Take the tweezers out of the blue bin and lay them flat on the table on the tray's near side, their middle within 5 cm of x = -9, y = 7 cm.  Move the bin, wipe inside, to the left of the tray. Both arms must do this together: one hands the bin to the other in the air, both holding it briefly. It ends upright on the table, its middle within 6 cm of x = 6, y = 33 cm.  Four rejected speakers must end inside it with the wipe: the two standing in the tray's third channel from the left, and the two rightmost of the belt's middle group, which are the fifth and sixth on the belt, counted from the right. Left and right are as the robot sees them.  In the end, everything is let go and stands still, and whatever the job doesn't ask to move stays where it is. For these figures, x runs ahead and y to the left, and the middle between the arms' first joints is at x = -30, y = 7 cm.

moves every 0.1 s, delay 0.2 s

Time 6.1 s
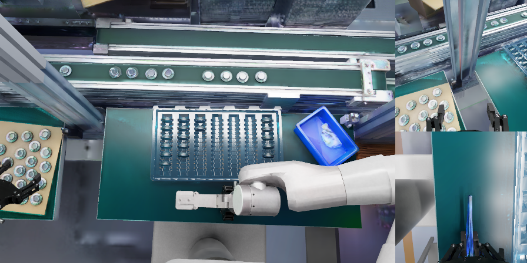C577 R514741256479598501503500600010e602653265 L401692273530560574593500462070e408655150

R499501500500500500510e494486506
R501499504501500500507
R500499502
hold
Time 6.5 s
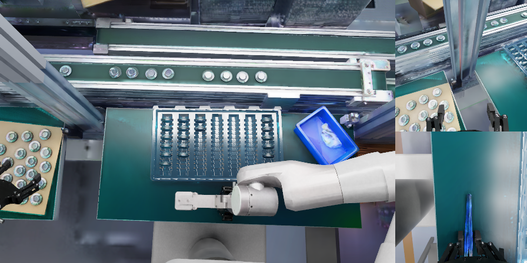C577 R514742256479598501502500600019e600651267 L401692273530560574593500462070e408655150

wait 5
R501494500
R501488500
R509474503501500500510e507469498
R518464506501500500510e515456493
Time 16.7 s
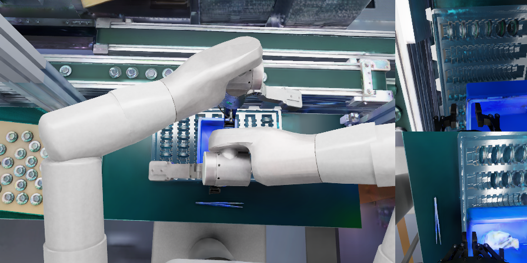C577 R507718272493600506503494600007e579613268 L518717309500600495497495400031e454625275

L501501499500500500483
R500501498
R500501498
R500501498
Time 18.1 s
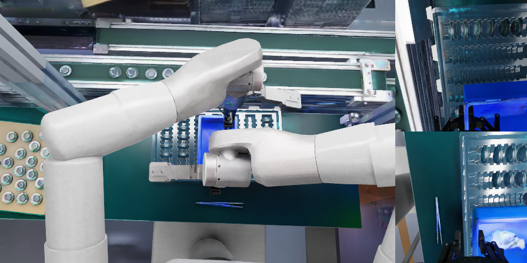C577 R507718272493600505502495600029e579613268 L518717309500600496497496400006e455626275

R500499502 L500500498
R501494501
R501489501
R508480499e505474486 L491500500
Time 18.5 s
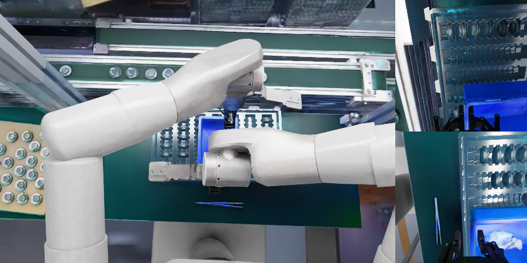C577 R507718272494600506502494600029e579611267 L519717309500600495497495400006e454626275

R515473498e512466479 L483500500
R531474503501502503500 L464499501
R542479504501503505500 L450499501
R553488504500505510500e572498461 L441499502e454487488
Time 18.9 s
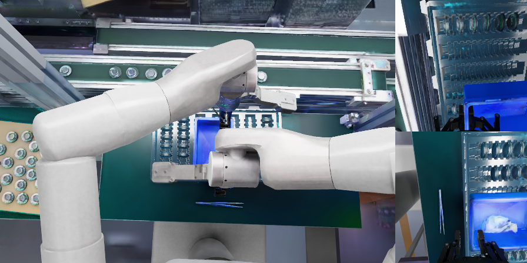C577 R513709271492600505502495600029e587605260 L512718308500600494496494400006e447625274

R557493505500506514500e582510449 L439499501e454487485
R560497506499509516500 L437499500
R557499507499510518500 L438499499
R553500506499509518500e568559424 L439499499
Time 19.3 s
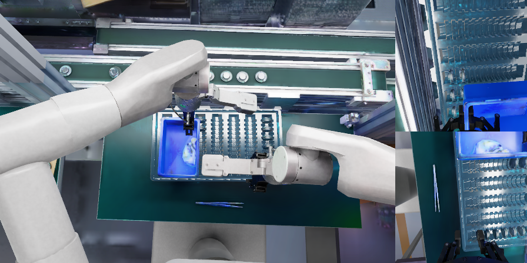C577 R535706274476597507508495600029e615609242 L488717308500600495496495400006e430621269

R548499506499509517500e551567425 L439499499
R534500504499508513500 L446506499e461509479
R523500504499506509500 L453513498e466515482
R510499502500503505500 L471524495
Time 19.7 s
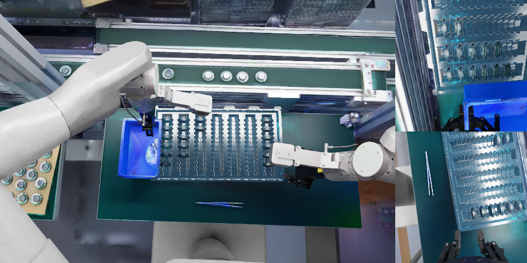C577 R555706276458590509518499598029e636627219 L464718308499600496496496400006e415620261

R504500502e503513492 L482531496
Re502510497 L491529496
R499503496 L495525498e495520503
R500502497 L498516500e496517502
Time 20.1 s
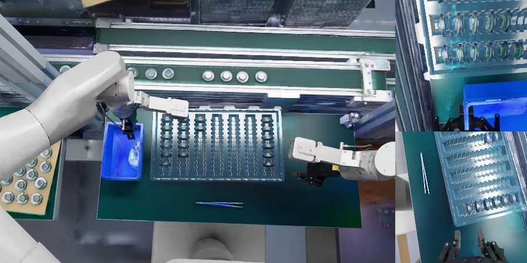C577 R557706277454588511520499598029e639633212 L456728306500600495497495400006e408626258

L500509498
L499503500500499500523
L499503500500499500523
L499502500500500500518
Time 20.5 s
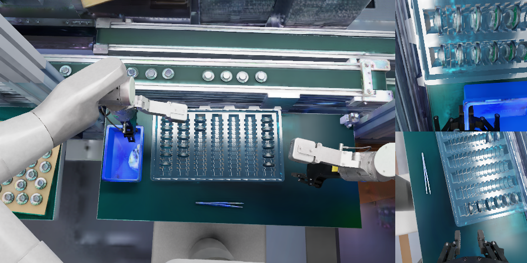C577 R557706277454588510521500598029e639634212 L455732306500600495497495400010e407630259

L499501500500500500505
hold
hold
hold
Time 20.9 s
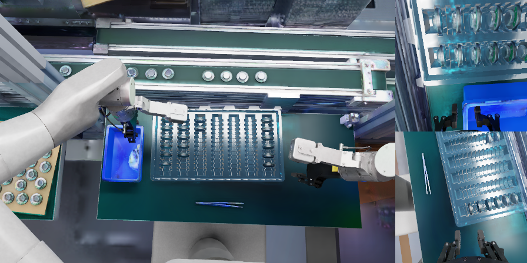C577 R557706277454588510521500598029e639634212 L455732306500600495497495400028e407630259

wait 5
L501492501
L502485501
L512470506502497500500
L522459509503495499500
L534455519504493499500
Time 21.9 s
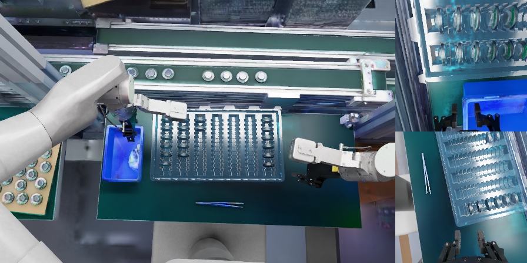C577 R557706277454588510521500598029e639634212 L456727307499600495501495400028e409628260

L539457525504491499500
L535466539503492501500
L529475550502492503500
L523485556501492503500
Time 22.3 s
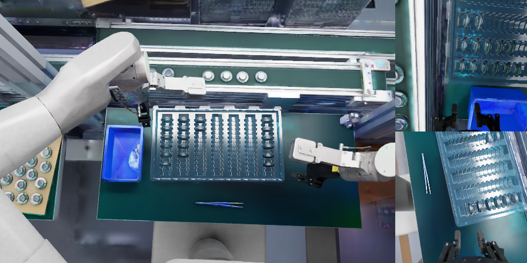C577 R557706277454588510521500598029e639634212 L469711317500600499512499401028e419623264

L518490557500493503500
L511495543500495504500e554505516
L508497529500497503500e542505510
L503498514
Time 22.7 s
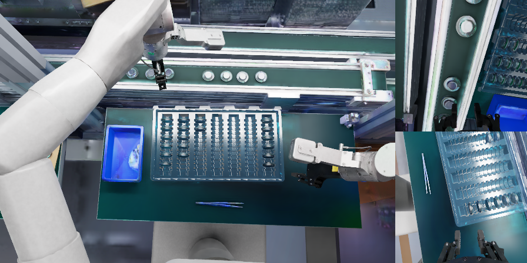C577 R557706277454588510521500598029e639634212 L477706338497600499522500402028e437623272

L501500504
hold
L502501499
L502501499
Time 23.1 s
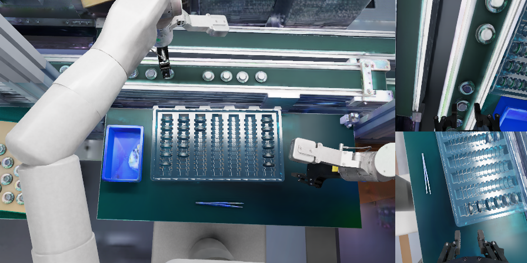C577 R557706277454588510521500598029e639634212 L477705342495600499523500403028e445624274

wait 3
L502508499
L504517498
L505525497
L504529497
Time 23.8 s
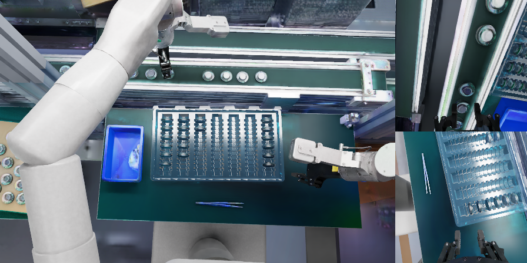C577 R557706277454588510521500598029e639634212 L478708342495600499523500403028e446626275

L502521497
L501512497
L501504500501500499472
L500502500500500500472
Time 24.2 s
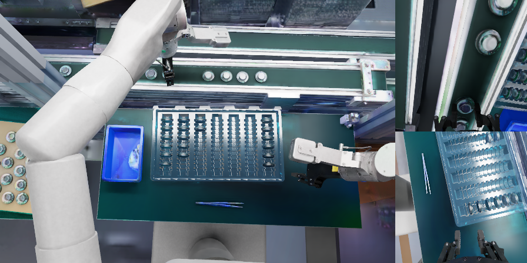C577 R557706277454588510521500598029e639634212 L479716341495600499523500403028e446630276

L500501499500500500483
L500501500500500500483
L500501500500500500483
hold
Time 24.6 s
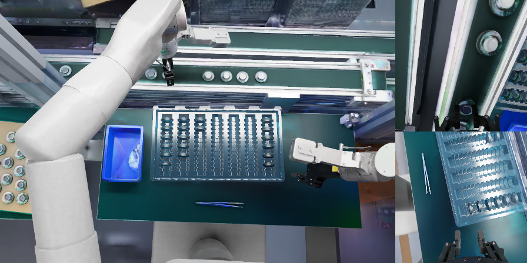C577 R557706277454588510521500598029e639634212 L479717341495600499523501403019e445629276

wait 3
L500498500
L500496500
L499488496
L498480492500501499490
L493479478501503498490
L490483463501504497490
L487489449501506496490
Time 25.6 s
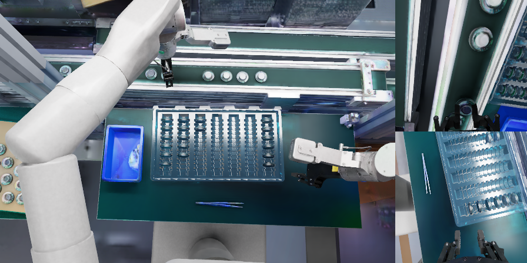C577 R557706277454588510521500598029e639634212 L477712336495600499521500402019e438625273

L484494442501508495490e443483469
L476501443500508493490e440492464
L467505449500506493490
L459511454500505491490
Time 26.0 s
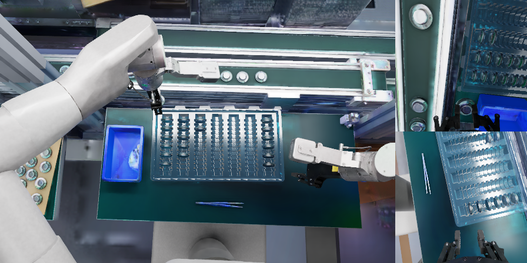C577 R557706277454588510521500598029e639634212 L471711314502600501511500401019e417621261

L456515457501505490490
L456519461501503491490
L460520463500503492490e456540443
L471527472499502494490e470540458
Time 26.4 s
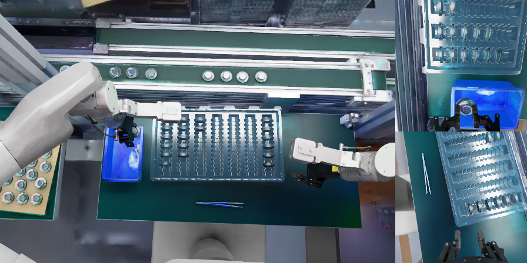C577 R557706277454588510521500598029e639634212 L453718297514599501503501400019e395627243

L483534481499500494490
L491533489
L494530493
L497520497
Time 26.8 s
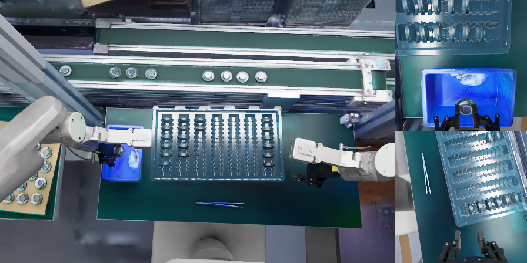C577 R557706277454588510521500598029e639634212 L445730289521598501501501400019e386638231

L499511498e499510500
L500504500500500500514e499509499
L500501500500499500513
L499499501500500500510
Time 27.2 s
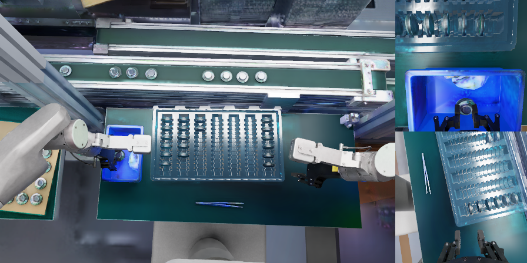C577 R557706277454588510521500598029e639634212 L444736288521598500501500400020e386640231

L500498502
L500498502
L500498501
hold
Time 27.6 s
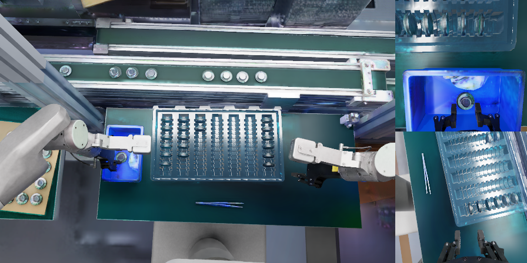C577 R557706277454588510521500598029e639634212 L444736288521598500501500400030e385641230

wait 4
L500492500
L500485500
L506472509501499502500
L511463515501498503500
L524462530501497505500
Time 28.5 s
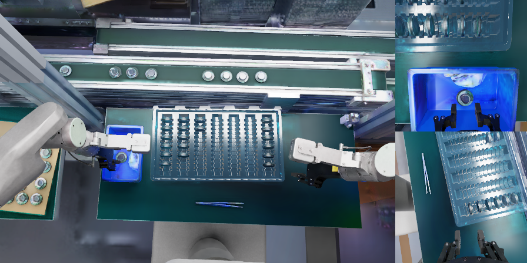C577 R557706277454588510521500598029e639634212 L444730288520598499502499400030e387639233

L532466541500496508500
L536469548500497510500
L537471550501496510500e551477555
L530476555501494509500
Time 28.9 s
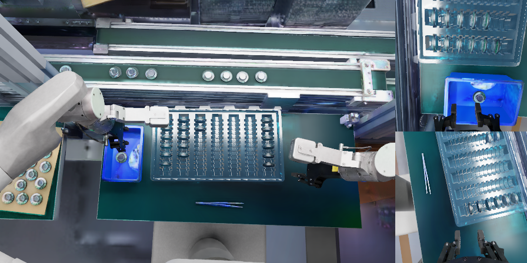C577 R557706277454588510521500598029e639634212 L455716303510600500508499400030e397631247

L524481558499494507500
L515487561499493506500
L510491561500492506500
L505496545500493504500
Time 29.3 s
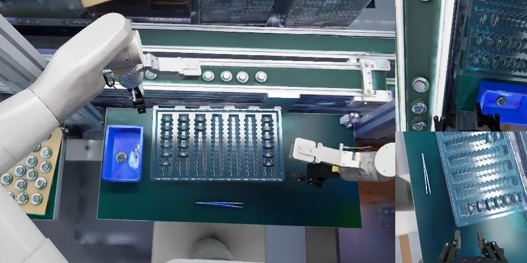C577 R557706277454588510521500598029e639634212 L465706327499600500517500401030e418625265

L503499530500496503500
L500501515e522497506
L500502505e510496502
L498500502
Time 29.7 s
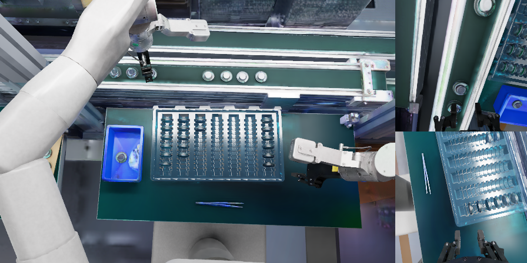C577 R557706277454588510521500598029e639634212 L467705340496600499523500403030e433625272

hold
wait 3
L500509501
L501518502
L502527501
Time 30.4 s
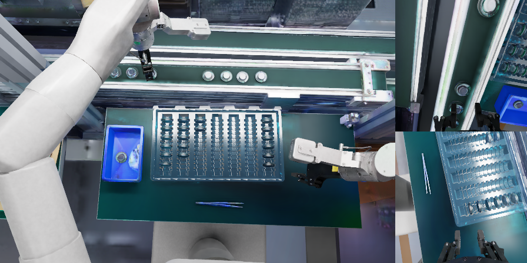C577 R557706277454588510521500598029e639634212 L467706341494600500523501403030e436625273

L502530500
L501522499e504506503
L501513498e505500501
L498504500500500501470
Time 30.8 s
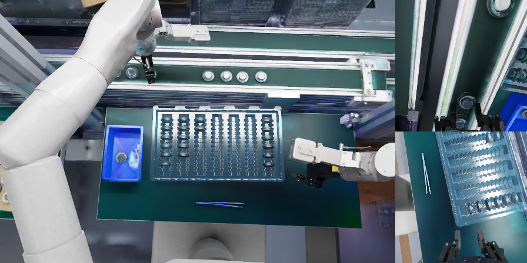C577 R557706277454588510521500598029e639634212 L468716341496600499523500403030e436629274

L498502500500500500470
L499501500500500500482
L500501499500500500483
L500501499500500500483
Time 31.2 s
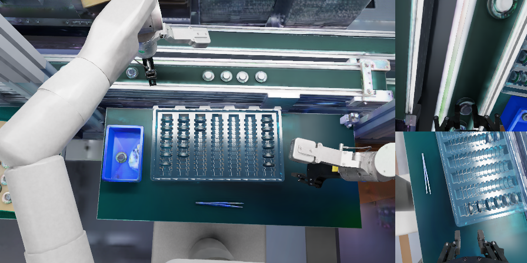C577 R557706277454588510521500598029e639634212 L467717341495600499523501403019e437629274

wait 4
L500498499
L500496499
L499488496
L498481493500501499490
L496481477501503498490
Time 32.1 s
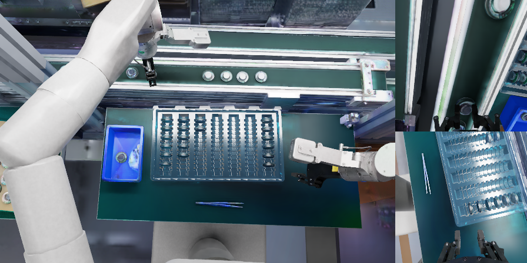C577 R557706277454588510521500598029e639634212 L467715340495600499523500403019e434627273

L494484461501505497490
L493491447501507495490
L492496440501508494490
L488505438500508492490
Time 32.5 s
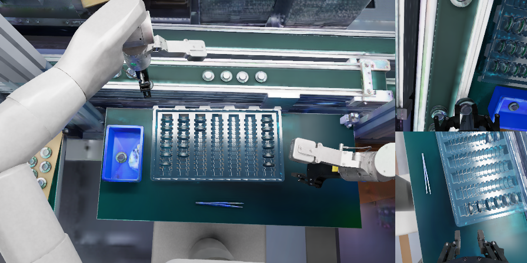C577 R557706277454588510521500598029e639634212 L465710326499600500517500401019e421622265

L484511441501508490490
L480519444501507489490
L479524447501506489490
L482530460500504491490
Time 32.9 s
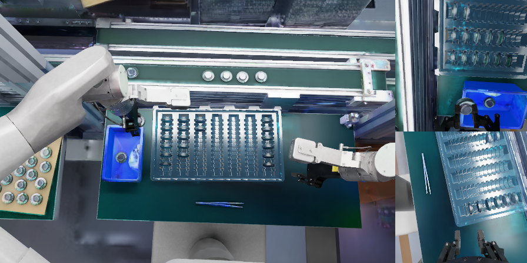C577 R557706277454588510521500598029e639634212 L458715301512599501505500400019e400625249

L486534471499502494490e476534469
L491534483e487529485
L497532490
L499520497
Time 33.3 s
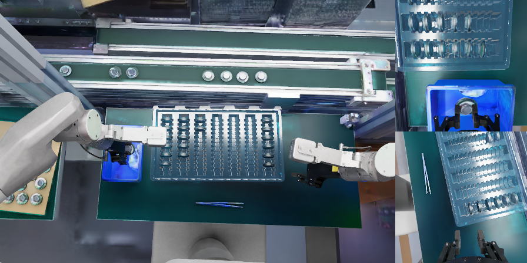C577 R557706277454588510521500598029e639634212 L452728289520598500501500400019e389635236

L498511499
L499505500500500500514
L499502500500500500513
L500500501501500500510
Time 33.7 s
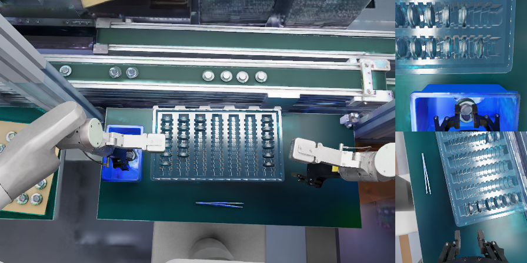C577 R557706277454588510521500598029e639634212 L452734288521598500501500400020e388638236

hold
hold
hold
hold
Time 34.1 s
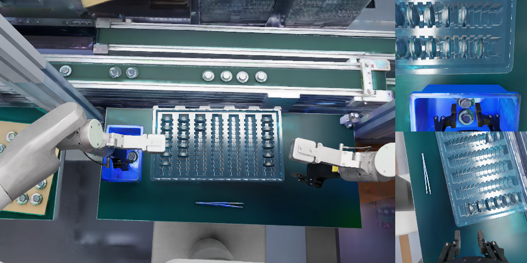C577 R557706277454588510521500598029e639634212 L452734288521598501501501400030e388638236

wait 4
L500494500
L500488500
L507479504500500500485
L514472507500500500485
L530475513501501500491
L542482517e520496534
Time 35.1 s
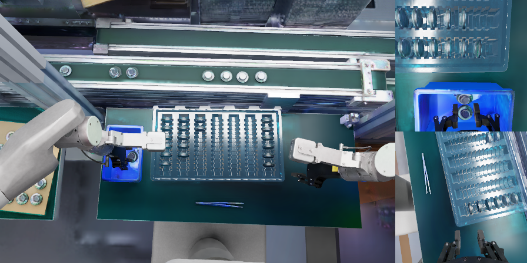C577 R557706277454588510521500598029e639634212 L454727289520598500502499400018e390637238

L550492520501503502500e529502545
L555500520500503502500
L558504519499503502500
L557506520500502502500
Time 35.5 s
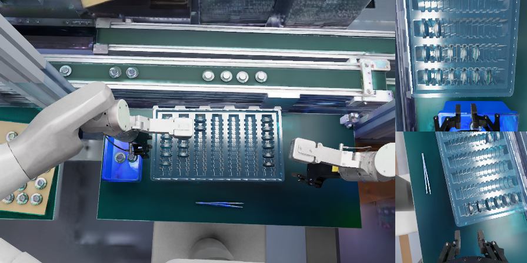C577 R557706277454588510521500598029e639634212 L473723297518598501501501400017e400636252

L554506519500502502500
L550505516500502502500
L537503512
L525502507500501501500
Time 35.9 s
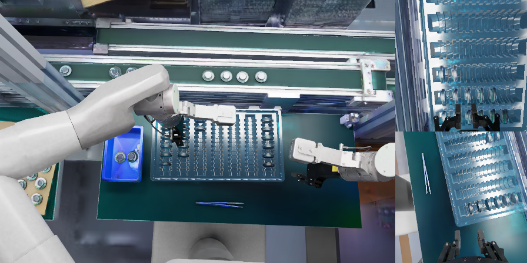C577 R557706277454588510521500598029e639634212 L494725305515599501499501400017e416637267

L512501504
L506500500
L502500499
L502500499
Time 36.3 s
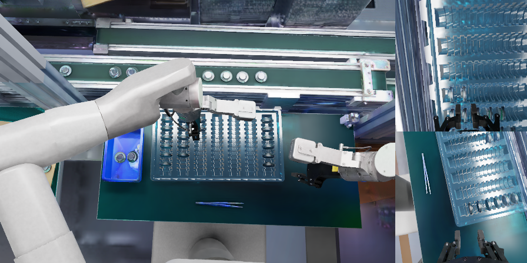C577 R557706277454588510521500598029e639634212 L499725307513599501498501400017e424638272

L502500499
L502500499
L502500499
hold
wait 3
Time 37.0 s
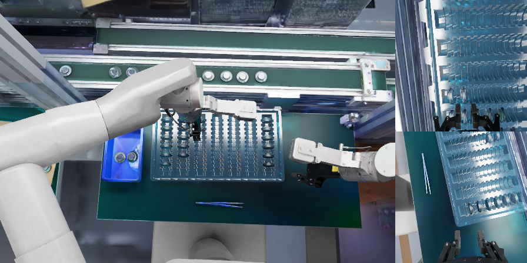C577 R557706277454588510521500598029e639634212 L500725307514599500498501400017e425639272

L500506501
L500513501
L501520501
L501524500
L500518499
L500511499
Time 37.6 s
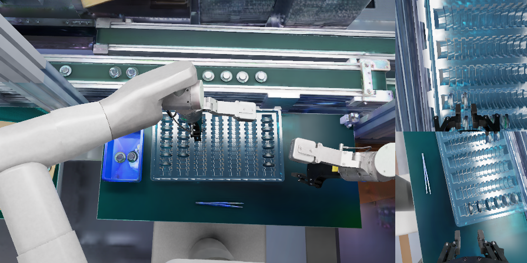C577 R557706277454588510521500598029e639634212 L501732307514599501498501400017e425641272

L500505501500501500484e503496501
L499502501499501500484e503495501
L497501501500500501494
hold
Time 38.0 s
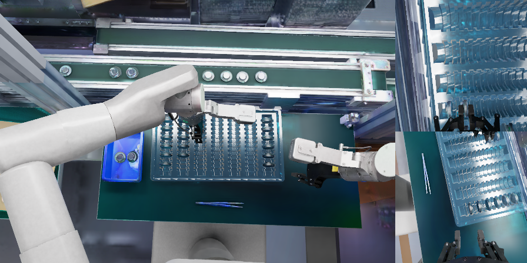C577 R557706277454588510521500598029e639634212 L501735307515599499497500400005e426643273

hold
hold
hold
hold
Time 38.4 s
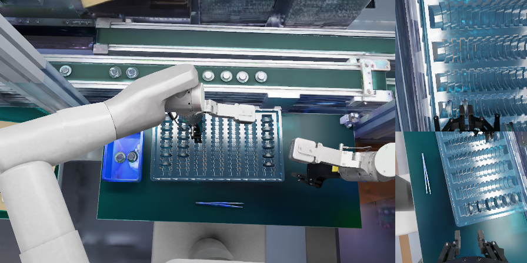C577 R557706277454588510521500598029e639634212 L501735307514599500497500400005e426642273

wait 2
L499497500
L499494500
L497483500
L495474499
L482469494
L470469487500499499496
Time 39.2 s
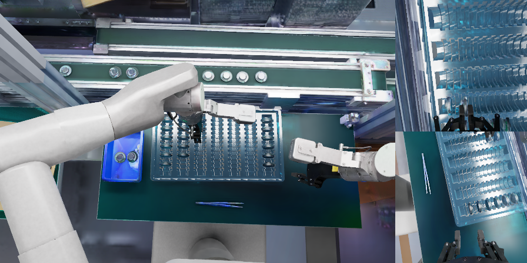C577 R557706277454588510521500598029e639634212 L500729306514599499497500400005e423639271

L456478476500499497497
L447486469501498496497
L443492464500498496497
L444494464500498496497
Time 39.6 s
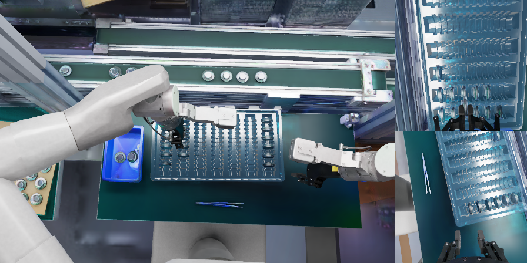C577 R557706277454588510521500598029e639634212 L483720297517599500499500400005e408634259

L442497469499498497497
L440499474
L447507484
L456514490
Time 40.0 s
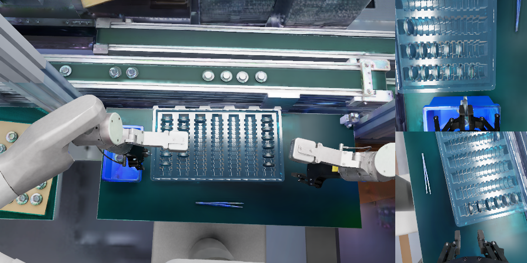C577 R557706277454588510521500598029e639634212 L458720284519598500499500400005e389636237

L473521494
L486525497
L494519498e499507497
L498512498
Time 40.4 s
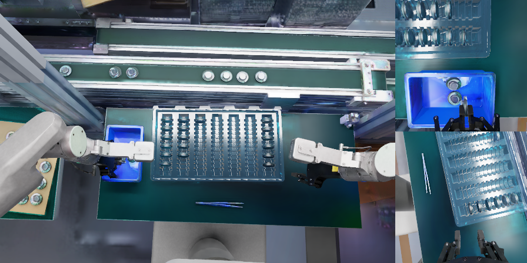C577 R557706277454588510521500598029e639634212 L446727282520598501500501400005e384641224

L501505499500499499519
L500501499500499499519
L500499500500500499514
hold
